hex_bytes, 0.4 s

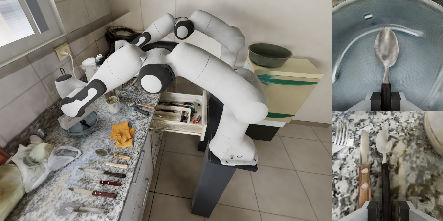R -338 671 1122, -4 96 -26, -99 0 16, 23. L -467 655 633, -4 100 -1, 49 3 87, 10. Camera 694, 0 67 75, 100 0 0

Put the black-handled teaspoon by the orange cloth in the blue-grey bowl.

800800800800800800B03801805807800800800EB3
